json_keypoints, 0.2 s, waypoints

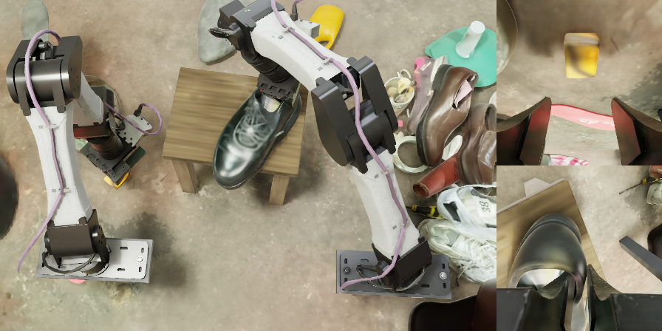R 329 -78 331, 10 -45 -89, -42 -83 37, 13. L 238 342 79, 0 0 -100, -62 -79 -1, 67. Camera -115 -15 1292, 30 2 -95, 5 -100 0
{"right": {"points": [317.5, -24.2, 437.1, 336.1, -64.5, 324.4, 322.4, -91.7, 336.6]}, "left": {"points": [237.5, 341.3, 198.7, 211.1, 307.8, 78.5, 264.7, 376.0, 78.9]}}

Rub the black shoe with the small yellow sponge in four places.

{"right": {"points": [313.3, -29.7, 430.5, 324.0, -80.6, 321.9, 316.2, -96.8, 330.6]}, "left": {"points": [237.5, 341.4, 179.1, 210.1, 308.1, 59.1, 264.0, 375.6, 59.1]}}
